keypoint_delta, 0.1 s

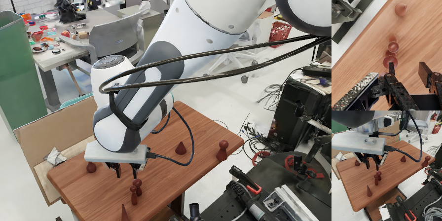R -106 619 535, 3 100 0, -100 3 7, 41. Camera 713, 0 60 80, 100 0 0

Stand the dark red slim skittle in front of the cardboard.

R515495484490502500499499501
